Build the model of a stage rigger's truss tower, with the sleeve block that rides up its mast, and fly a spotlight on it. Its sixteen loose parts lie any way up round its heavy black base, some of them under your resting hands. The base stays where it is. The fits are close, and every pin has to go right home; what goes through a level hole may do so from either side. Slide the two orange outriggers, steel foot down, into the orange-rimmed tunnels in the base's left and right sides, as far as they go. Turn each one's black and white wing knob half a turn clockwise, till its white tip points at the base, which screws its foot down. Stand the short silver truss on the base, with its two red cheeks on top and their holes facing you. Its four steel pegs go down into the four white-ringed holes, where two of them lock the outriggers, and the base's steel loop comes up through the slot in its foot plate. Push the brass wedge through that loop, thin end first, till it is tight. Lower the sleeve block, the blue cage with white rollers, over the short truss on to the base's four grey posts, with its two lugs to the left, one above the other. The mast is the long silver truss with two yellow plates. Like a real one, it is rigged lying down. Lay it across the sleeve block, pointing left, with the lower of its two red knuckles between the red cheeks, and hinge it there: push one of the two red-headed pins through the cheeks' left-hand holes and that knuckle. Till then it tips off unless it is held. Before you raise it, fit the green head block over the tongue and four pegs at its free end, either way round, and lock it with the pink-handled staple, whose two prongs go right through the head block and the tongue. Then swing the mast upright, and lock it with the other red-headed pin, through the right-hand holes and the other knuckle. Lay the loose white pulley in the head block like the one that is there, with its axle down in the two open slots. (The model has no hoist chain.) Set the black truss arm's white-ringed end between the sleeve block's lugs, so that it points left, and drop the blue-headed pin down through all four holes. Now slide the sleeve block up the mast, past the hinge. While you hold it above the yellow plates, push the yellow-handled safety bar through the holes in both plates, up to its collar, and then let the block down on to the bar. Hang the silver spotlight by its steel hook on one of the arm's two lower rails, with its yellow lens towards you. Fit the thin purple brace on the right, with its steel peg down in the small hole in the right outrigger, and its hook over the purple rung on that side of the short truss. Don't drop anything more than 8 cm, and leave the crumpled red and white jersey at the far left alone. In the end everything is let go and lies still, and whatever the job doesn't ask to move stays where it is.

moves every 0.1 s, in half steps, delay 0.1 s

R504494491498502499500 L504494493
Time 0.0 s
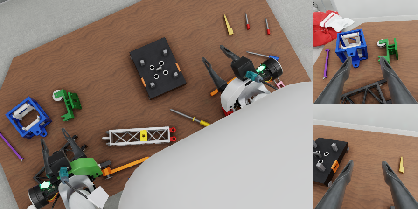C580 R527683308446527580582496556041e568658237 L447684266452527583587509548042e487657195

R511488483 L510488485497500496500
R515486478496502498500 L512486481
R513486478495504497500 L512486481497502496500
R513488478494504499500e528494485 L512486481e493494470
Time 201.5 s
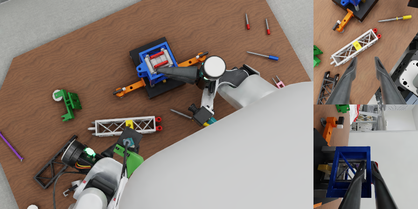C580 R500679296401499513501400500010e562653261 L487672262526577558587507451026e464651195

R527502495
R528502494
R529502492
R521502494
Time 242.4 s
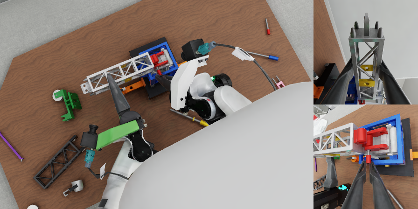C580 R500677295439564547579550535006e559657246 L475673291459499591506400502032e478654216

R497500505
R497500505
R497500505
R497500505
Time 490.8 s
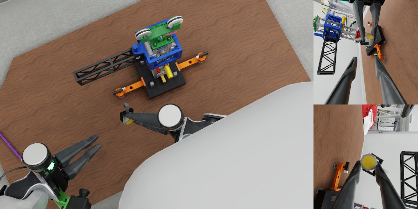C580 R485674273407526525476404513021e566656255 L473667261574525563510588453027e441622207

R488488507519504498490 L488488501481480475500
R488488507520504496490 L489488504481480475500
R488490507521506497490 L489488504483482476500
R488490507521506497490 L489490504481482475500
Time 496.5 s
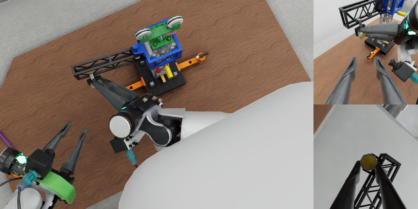C580 R471666288419508558461419456021e548651261 L465659267541525588590501457027e440619200

hold
hold
hold
R501502503
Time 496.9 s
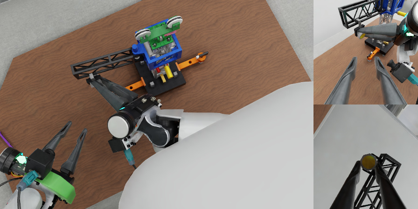C580 R471666289420507560460419456021e547651260 L465659267541525588590501457027e440619200

R499504502
R500504500
R500504500e499494511
R500506500e499494511
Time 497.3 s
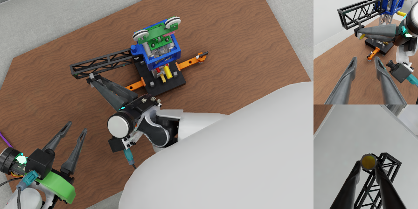C580 R471667289420507560460419457021e547651260 L465659267541525588590501457027e440619200

R501504503
R502506501
R502506501
R502504501
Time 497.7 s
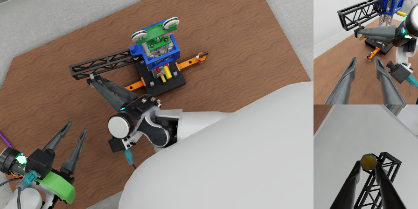C580 R471667289420506560461419456021e546650261 L465659267541525588590501457027e440619200

hold
R502504501
R502504501
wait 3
R502498501
R500494500
R500492500
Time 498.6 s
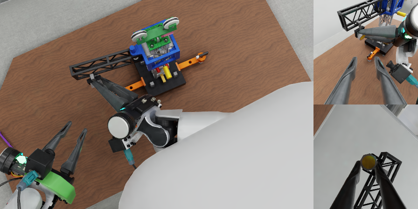C580 R471667289420507560460420456021e547650262 L465659267541525588590501457027e440619200

R498488499
R498490499
R496494498
R496494498
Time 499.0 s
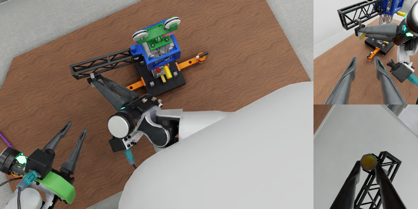C580 R471666289421508561459420457021e547650262 L465659267541525588590501457027e440619200

R496494498
R496494498
R496494498
R496496498
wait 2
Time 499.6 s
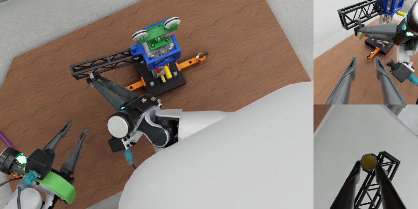C580 R471666289421507560460420457021e547650262 L465659267541525588590501457027e440619200

hold
R501500503498504499490
R500502504498508499490
R500502504500508500490
R500504504499510497490
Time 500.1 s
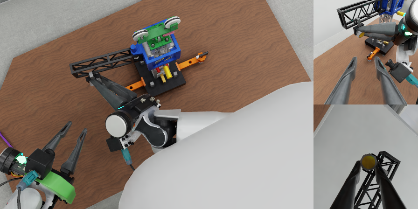C580 R471666289422507562459419458021e546650261 L465659267541525588590501457027e440619200

R499506506499512497490
R500504504498510499490
hold
hold
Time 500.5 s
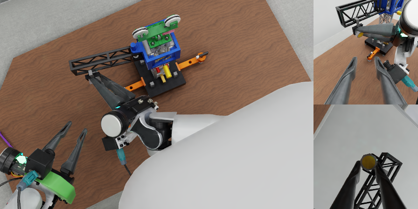C580 R470666290426508567456419461021e544650260 L465659267541525588590501457027e440619200

R502504501
R502506501
R502506501
R502506501e497494510
R502508501e497494510
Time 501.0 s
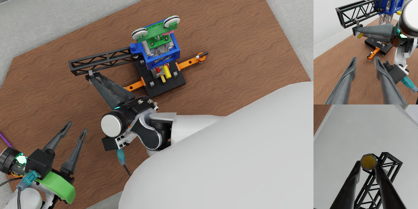C580 R470667290426508567456419462021e544650260 L465659267541525588590501457027e440619200

R502506505
R503506504
R501508503
R503508504
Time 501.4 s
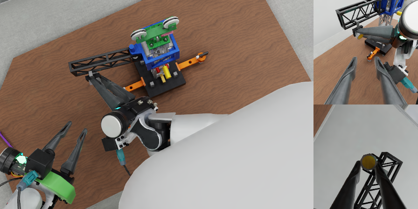C580 R470667290426508567456419461021e544649261 L465659267541525588590501457027e440619200

R504506502
R504506502
R503506504
R503506504
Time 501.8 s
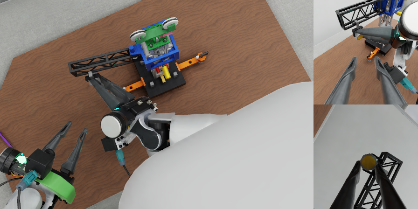C580 R470668290426508567456419461021e543649261 L465659267541525588590501457027e440619200

R504504502
hold
hold
hold
